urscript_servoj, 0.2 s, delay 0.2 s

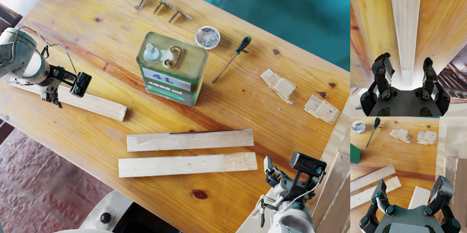R joints -90 -75 90 -126 -73 1 63, 452 -233 132, 79 15 -59, 16 -99 -3, 120. L joints -15 -7 36 -96 50 -52 -28, 321 458 57, 2 -12 -99, -98 -21 0, 79. Camera 242 2 878, 22 13 -97, 50 -86 0
servoj([-1.5702, -1.3008, 1.5700, -2.1989, -1.2786, 0.0218, 1.0950]) # right
rq_move(0) # right
servoj([-0.2676, -0.1162, 0.6351, -1.6834, 0.8648, -0.9067, -0.4855]) # left
rq_move(87) # left

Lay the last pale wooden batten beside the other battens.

servoj([-0.2656, -0.1110, 0.6341, -1.6488, 0.9066, -0.9304, -0.4356]) # left
rq_move(86) # left
